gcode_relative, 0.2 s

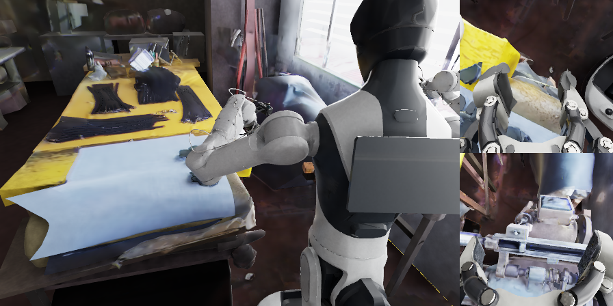R 458 -350 366, 78 22 -59, 27 -96 0, 120. L 482 238 191, 47 -42 -78, -77 -63 -13, 55. Camera -663 422 780, 86 -3 -51, -4 -100 1

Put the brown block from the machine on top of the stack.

T2 G91 G1 X-22.5 Y-17.8 Z7.1 A0.8 B1.1 C-4.0 S54.0
